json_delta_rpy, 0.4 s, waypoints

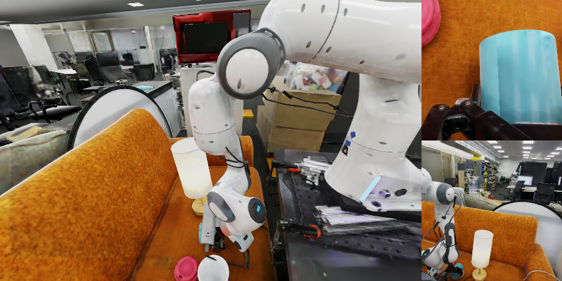R 424 1 30, 48 -25 -84, 12 -93 35, 88. Camera 293 443 718, 23 -86 -46, -97 -24 -4

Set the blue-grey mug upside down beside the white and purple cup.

{"arm": {"position": {"x": -1.1, "y": 6.2, "z": 3.9}, "rotation": {"roll": 1.7, "pitch": -1.5, "yaw": -0.4}}}
